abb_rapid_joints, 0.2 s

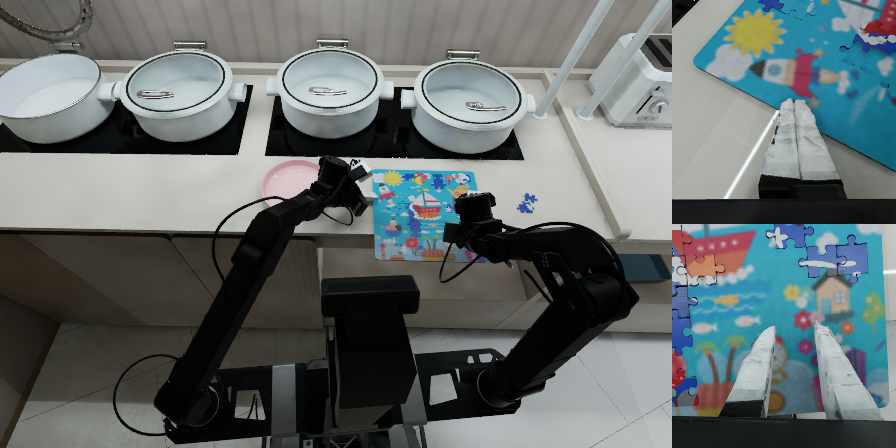R joints 11 98 -41 -6 -14 17, 350 -303 36, 62 -12 -77, -18 -98 0, 32. L joints -36 151 -118 -1 -27 17, 489 -102 14, 36 -79 -50, -91 -41 -1, 0. Camera -113 44 809, 54 -4 -84, -6 -100 0
T_ROB_R: MoveAbsJ [10.6,97.6,-40.7,-5.8,-14.3,17.1], vmax, fine, tool0;
T_ROB_R: g_MoveTo 32.3;
T_ROB_L: MoveAbsJ [-36.0,151.5,-118.4,-0.9,-26.7,16.7], vmax, fine, tool0;
T_ROB_L: g_MoveTo 0.0;

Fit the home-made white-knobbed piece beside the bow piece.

T_ROB_R: MoveAbsJ [-2.4,101.1,-48.1,-5.6,-9.2,10.7], vmax, fine, tool0;
T_ROB_R: g_MoveTo 33.0;
